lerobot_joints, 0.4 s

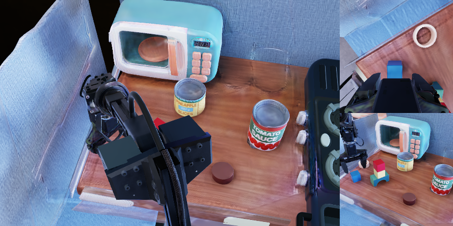R joints 35 22 9 1 55 -27, 293 208 60, 1 2 -100, 87 -49 0, 55. Camera -108 13 730, 58 12 -80, 21 -98 0
{"j1.pos": 35.0, "j2.pos": 22.4, "j3.pos": 9.2, "j4.pos": 0.9, "j5.pos": 55.0, "j6.pos": -26.5, "grip.pos": 98}

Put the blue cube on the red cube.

{"j1.pos": 35.3, "j2.pos": 23.2, "j3.pos": 9.8, "j4.pos": 0.9, "j5.pos": 53.6, "j6.pos": -26.0, "grip.pos": 100}
